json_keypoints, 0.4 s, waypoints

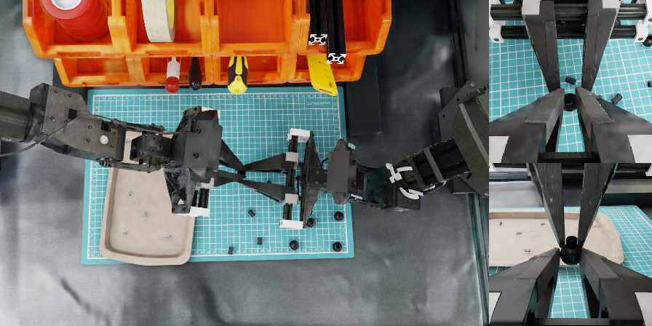R -60 -33 75, 13 99 -1, 99 -13 1, 14. L -58 -22 96, -10 -80 -59, -99 13 0, 6. Camera -176 -5 800, 18 -4 -98, -3 -100 3
{"right": {"points": [-75.2, -151.8, 76.0, -76.2, -30.7, 74.4, -42.9, -35.0, 74.8]}, "left": {"points": [-45.8, 74.4, 166.7, -70.9, -20.1, 96.0, -45.6, -23.3, 95.9]}}

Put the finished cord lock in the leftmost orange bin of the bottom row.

{"right": {"points": [-84.0, -151.2, 75.7, -70.7, -31.5, 72.4, -51.1, -35.4, 72.7]}, "left": {"points": [-43.6, 75.2, 166.3, -65.6, -19.3, 94.9, -45.7, -21.8, 94.9]}}
